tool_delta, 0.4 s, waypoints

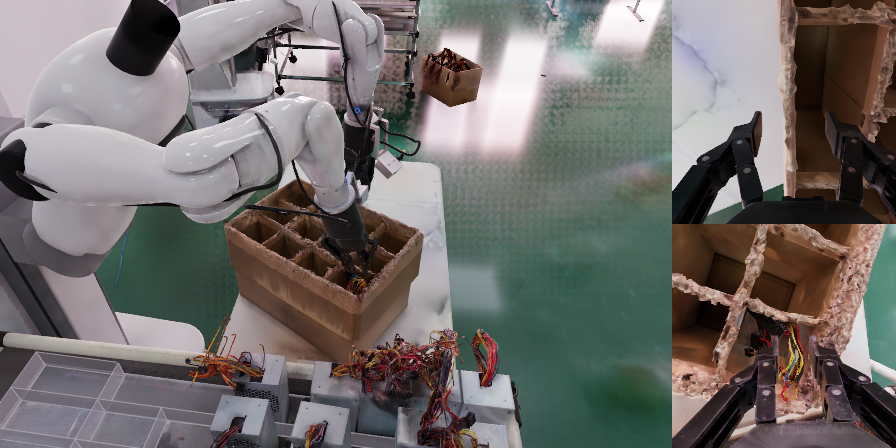R 50 742 734, 22 95 21, 94 -16 -30, 27. L 53 749 976, 0 100 0, -61 0 -80, 57. Camera 1029, 0 64 77, 100 0 0

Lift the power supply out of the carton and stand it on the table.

R493495524501499501499 L497500536500499500499
